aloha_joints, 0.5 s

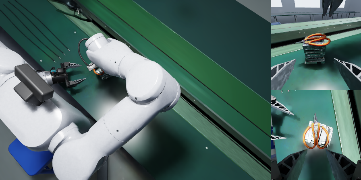R joints 27 -81 -33 -109 118 41 -7, 294 103 192, 4 26 -97, 99 -17 0, 37. L joints 52 -5 40 -126 -22 -40 53, 205 189 104, 85 -40 -34, -43 -91 0, 82. Camera 129 -281 1017, 21 20 -96, 68 -73 0
[0.913, -0.089, 0.701, -2.196, -0.376, -0.703, 0.917, 0.99, 0.466, -1.411, -0.582, -1.911, 2.059, 0.717, -0.124, 0.45]

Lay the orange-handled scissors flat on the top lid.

done
